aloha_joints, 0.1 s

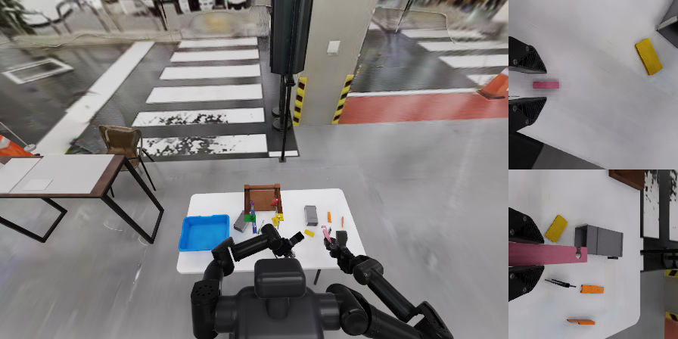R joints 45 -62 -19 -131 -75 28 -31, 383 -366 168, 71 0 -70, 0 -100 0, 26. L joints -49 5 -73 -85 69 69 28, 355 -151 62, 19 -34 -92, -88 -48 0, 28. Camera -84 47 1376, 65 1 -76, -2 -100 -3
[-0.858, 0.089, -1.278, -1.485, 1.209, 1.209, 0.488, 0.27, 0.793, -1.076, -0.333, -2.292, -1.308, 0.480, -0.534, 0.25]

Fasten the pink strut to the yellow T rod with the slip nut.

[-0.858, 0.085, -1.290, -1.471, 1.193, 1.196, 0.472, 0.27, 0.793, -1.076, -0.333, -2.292, -1.308, 0.480, -0.534, 0.00]
